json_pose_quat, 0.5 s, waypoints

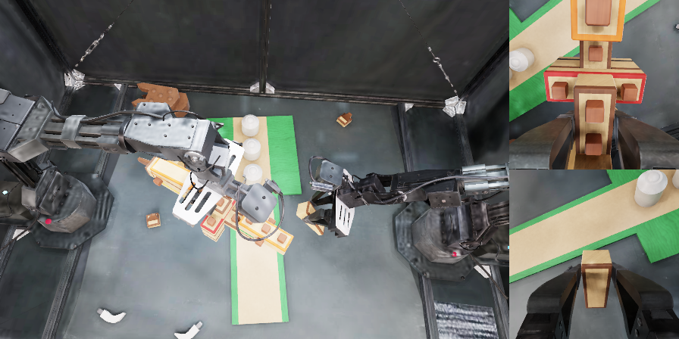R 10 -131 108, -2 70 -71, 96 -19 -21, 31. L -38 75 270, 3 5 -100, -91 42 0, 31. Camera -260 -17 867, 44 2 -90, 8 -100 1
{"right": {"position": [0.010, -0.131, 0.108], "rotation": [0.308, -0.738, -0.558, -0.222], "gripper": 0.031}, "left": {"position": [-0.038, 0.075, 0.270], "rotation": [0.024, -0.539, 0.842, 0.013], "gripper": 0.031}}

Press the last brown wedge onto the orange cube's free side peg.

{"right": {"position": [-0.074, -0.103, 0.178], "rotation": [0.477, -0.593, -0.491, -0.425], "gripper": 0.000}, "left": {"position": [-0.005, 0.030, 0.266], "rotation": [0.019, -0.776, 0.630, 0.014], "gripper": 0.000}}
